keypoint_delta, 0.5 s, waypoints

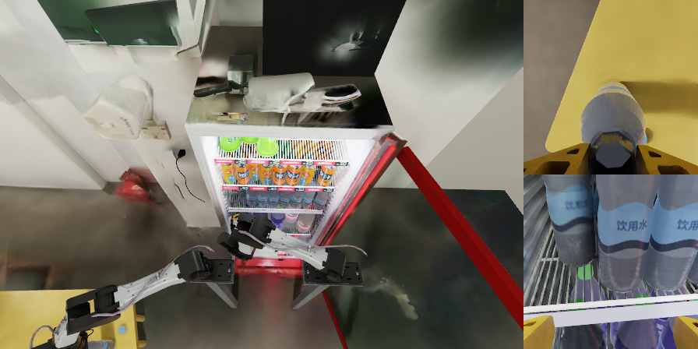R -75 1127 486, 15 21 97, 99 -3 -15, 66. L -713 1207 -41, -28 95 -14, -43 1 90, 24. Camera 1419, 0 84 55, 100 0 0

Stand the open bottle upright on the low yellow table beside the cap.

R500500500505500499496500501 L502505495510500479490500522
